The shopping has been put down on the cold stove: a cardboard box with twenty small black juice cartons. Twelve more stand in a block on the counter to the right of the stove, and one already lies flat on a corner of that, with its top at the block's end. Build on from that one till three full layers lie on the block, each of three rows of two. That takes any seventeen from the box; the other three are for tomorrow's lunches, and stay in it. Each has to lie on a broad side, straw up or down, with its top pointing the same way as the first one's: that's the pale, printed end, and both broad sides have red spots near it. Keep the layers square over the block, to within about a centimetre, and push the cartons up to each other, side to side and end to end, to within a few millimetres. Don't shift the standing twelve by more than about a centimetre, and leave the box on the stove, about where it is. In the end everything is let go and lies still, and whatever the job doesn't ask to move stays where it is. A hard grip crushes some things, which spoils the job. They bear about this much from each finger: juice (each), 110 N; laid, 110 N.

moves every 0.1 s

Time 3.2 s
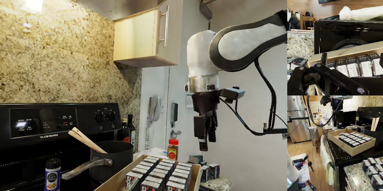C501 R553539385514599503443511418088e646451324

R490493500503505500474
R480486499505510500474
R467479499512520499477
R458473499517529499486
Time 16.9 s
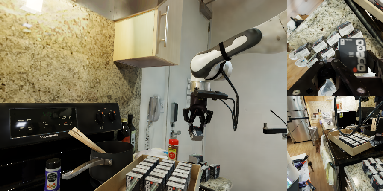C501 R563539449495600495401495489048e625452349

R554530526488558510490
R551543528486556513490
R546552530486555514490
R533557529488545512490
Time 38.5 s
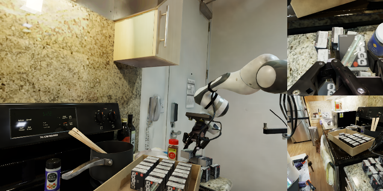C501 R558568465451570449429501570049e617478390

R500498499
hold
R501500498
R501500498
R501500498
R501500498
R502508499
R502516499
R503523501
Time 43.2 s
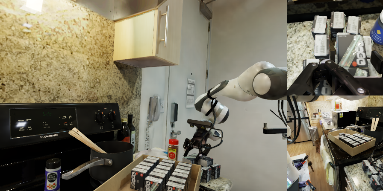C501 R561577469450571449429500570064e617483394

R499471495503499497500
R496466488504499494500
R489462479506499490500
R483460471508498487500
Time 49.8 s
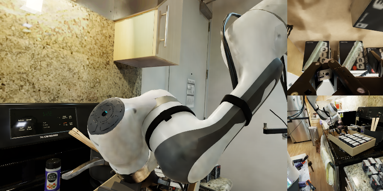C501 R510570377527570566407500537056e595461335

hold
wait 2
R499500502
R499500503
R500501506
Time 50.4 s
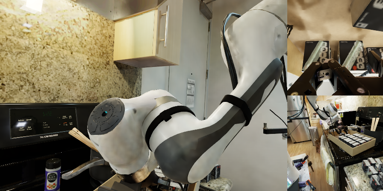C501 R510570378527570566407500538056e595461335

R502502509
R503503511
R506504513
R506504510
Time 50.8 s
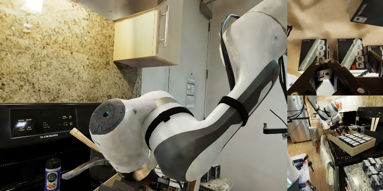C501 R510570381527570567408499538056e595461336

R506503507
R504502503
R503501500
R502501498
R502500497
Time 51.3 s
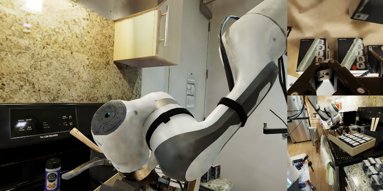C501 R510571382527570566408499538056e595461336

R502500497499499499481
R502500498499499499481
R502500498499499499485
R502500498499499499489
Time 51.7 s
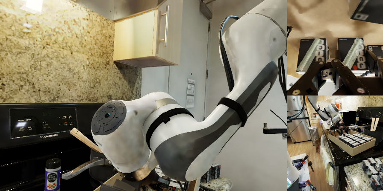C501 R510571382527570566408499538048e595461336

R502500498499499499489
R502500498499499499489
R502500498
R502500498
R502500498
R502500498
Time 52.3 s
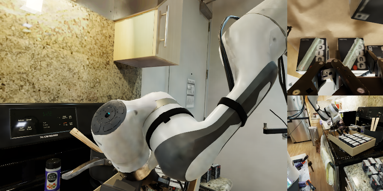C501 R510571382527570566407500538048e595461336

R495493492
R488487487499500502490
R487472485499500503490
R487457487498502504490
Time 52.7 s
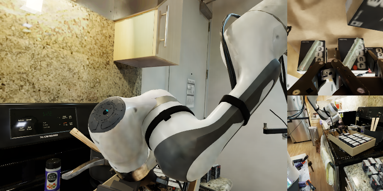C501 R508569378524571566407499536048e596460336

R492439494493503506490
R496427499489504508490
R511425516479506512490
R526428531471507516490
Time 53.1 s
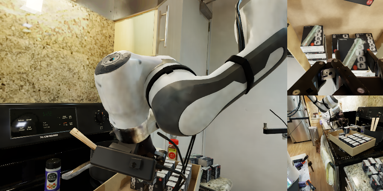C501 R506552377521581555408497539048e605456335

R541442550467508519490
R551455563466508522490
R560473566468509522490
R564486564470509522490
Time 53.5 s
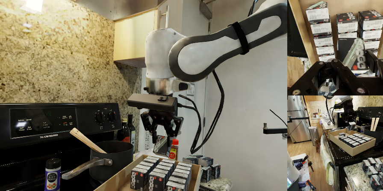C501 R520539396508597521412497548048e623451336

R561498557475508520490
R557504551478508519490
R552509546481507517490
R548511543483507516490
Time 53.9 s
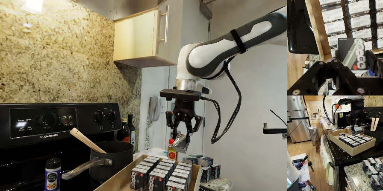C501 R538541414493600497417495555048e632450337

R545512543485507515490
R543512543487507515490
R540515543489506515490
R538519544490506514490
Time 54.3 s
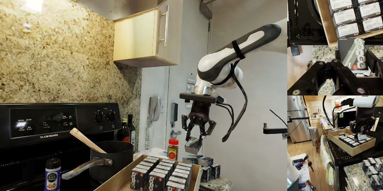C501 R553546426479596485420492560048e633450341

R537526548490506514490
R537532552490506515490
R531537553492506514490
R526539554494505513490
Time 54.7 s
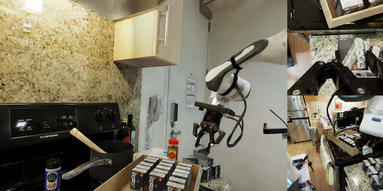C501 R566556439463590478425486565048e629452348

R513530544496503508490
R503521534497502505490
R496508522498501503490
R493498515
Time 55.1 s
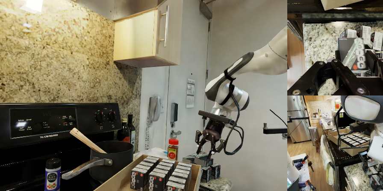C501 R569565446459588477427483566048e623455356

R495492511
R496490509
R497490508
R497492507
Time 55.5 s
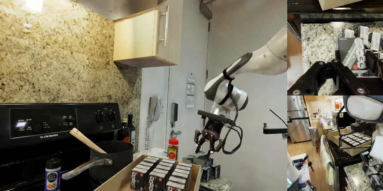C501 R568565447458588477427483566048e622455357

R498494507
R499497505
R499500503
hold
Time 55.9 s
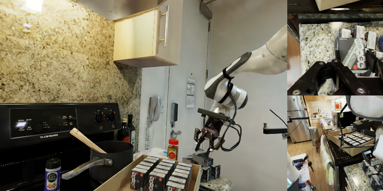C501 R568563449457587476428483567048e622456358

hold
hold
hold
hold
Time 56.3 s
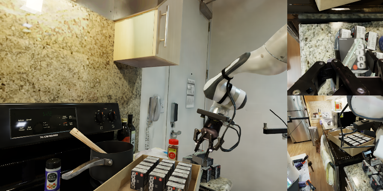C501 R567564449457587476428483567048e621456358

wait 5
R499506502
R498514504
R498520507
R499526510
R501526515
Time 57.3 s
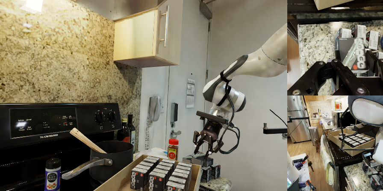C501 R567567449457587475429484568048e619457360

R503523519
R505517520
R507512521
R507508517
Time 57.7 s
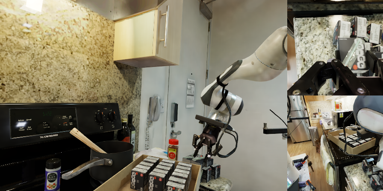C501 R567571453457587476429484568048e616459363

R507506514
R505504509
R503504506
R502503504
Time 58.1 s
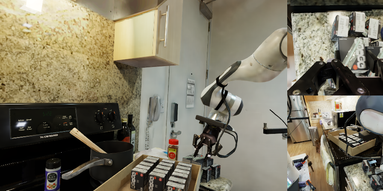C501 R568572455457587477429484569048e616460365

R502503503
R502503503
R502504503
R502504502
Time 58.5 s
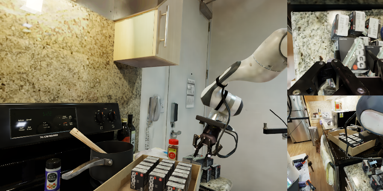C501 R569572456457587477428483568048e616460365

R501503501
hold
hold
R498499500
